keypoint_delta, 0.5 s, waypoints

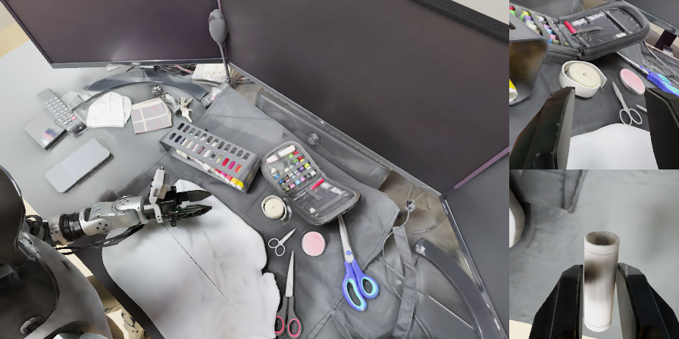R 75 699 -86, -7 99 13, 85 12 -51, 16. L -113 666 264, 99 -2 12, 10 -41 -91, 37. Camera 781, -1 89 46, 100 1 0

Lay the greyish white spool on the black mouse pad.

R503527462516507467507499473 L500500500501498496500502504
